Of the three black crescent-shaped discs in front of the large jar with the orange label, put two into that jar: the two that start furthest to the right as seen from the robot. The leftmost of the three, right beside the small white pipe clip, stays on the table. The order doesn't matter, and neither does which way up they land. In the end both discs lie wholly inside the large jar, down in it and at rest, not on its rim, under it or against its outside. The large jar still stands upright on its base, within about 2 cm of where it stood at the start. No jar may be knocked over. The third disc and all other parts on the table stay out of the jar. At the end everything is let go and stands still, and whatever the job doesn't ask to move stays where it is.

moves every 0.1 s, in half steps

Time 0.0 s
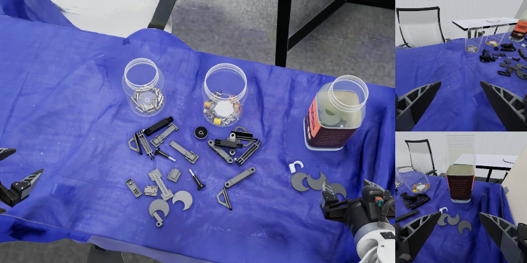C567 R585729318497558582600501503080e541725212 L411730331549557565580499441080e413720224

R502506502494494499481
R505514505487488496481
R514526510476480490490
R518534511470472487500
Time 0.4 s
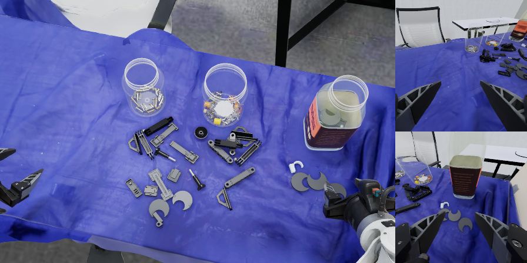C567 R584734319489567573599500515062e551723214 L411730331549557565580499441080e413720224

R524536510467468485500
R526536508465468485500
R523534506465470485500
R523532506467470483500
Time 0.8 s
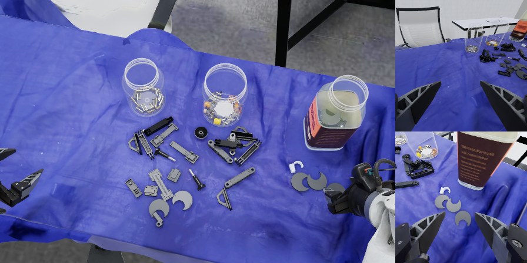C567 R586744320481584550592498538062e570714220 L411730331549557565580499441080e413720224

R521532505469472485500e581436538
R519530503470474487500e573434541
R526518500478482487500
R519504505489490494500
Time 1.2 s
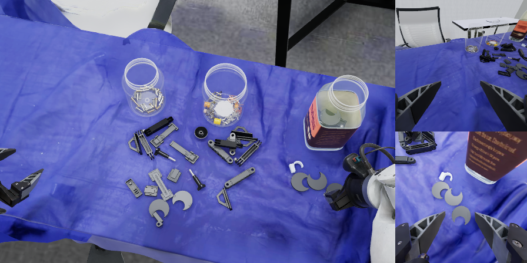C567 R588750320481593530584500554062e581704226 L411730331549557565580499441080e413720224

R509500503495496497500
Re514486502
Re512488498
R508498499
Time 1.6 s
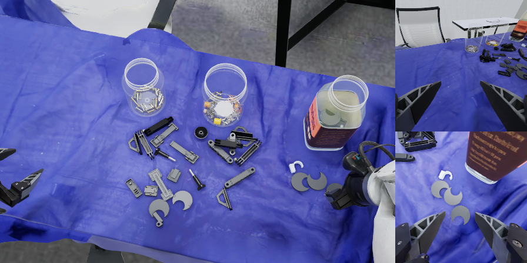C567 R588750320481594529584500555062e583702227 L411730331549557565580499441080e413720224

R504498501
hold
hold
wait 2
R500514500
